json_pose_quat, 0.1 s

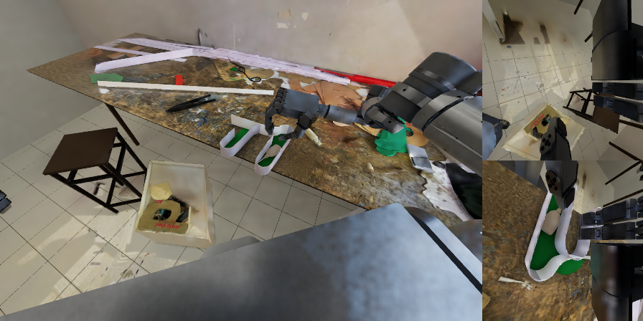R 472 -281 115, -1 24 -97, -96 -26 -5, 40, tips -109 -48 144, -119 -89 148, -97 -107 147, -51 -80 42, -35 -101 41. L 404 671 101, -5 10 -99, 29 95 8, 83, tips -107 40 151, -144 128 148, -122 149 150, -47 84 40, -29 104 41. Base. Head -14 52. Camera 34 -16 568, 59 -15 -79, -25 -97 0
{"right": {"position": [0.472, -0.281, 0.115], "rotation": [0.093, -0.791, 0.599, 0.078], "gripper": 0.040, "thumb": [-0.109, -0.048, 0.144], "index": [-0.119, -0.089, 0.148], "middle": [-0.097, -0.107, 0.147], "ring": [-0.051, -0.080, 0.042], "little": [-0.035, -0.101, 0.041]}, "left": {"position": [0.404, 0.671, 0.101], "rotation": [0.032, -0.145, -0.988, -0.044], "gripper": 0.083, "thumb": [-0.107, 0.040, 0.151], "index": [-0.144, 0.128, 0.148], "middle": [-0.122, 0.149, 0.150], "ring": [-0.047, 0.084, 0.040], "little": [-0.029, 0.104, 0.041]}, "base": [0.000, 0.000, 0.000], "head": [-0.251, 0.900]}

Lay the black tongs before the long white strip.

{"right": {"position": [0.471, -0.281, 0.126], "rotation": [0.096, -0.791, 0.599, 0.080], "gripper": 0.048, "thumb": [-0.108, -0.046, 0.146], "index": [-0.124, -0.094, 0.150], "middle": [-0.102, -0.113, 0.149], "ring": [-0.052, -0.080, 0.041]}, "left": {"gripper": 0.081, "thumb": [-0.107, 0.039, 0.152], "index": [-0.145, 0.128, 0.147], "ring": [-0.047, 0.084, 0.039]}, "head": [-0.249, 0.898]}
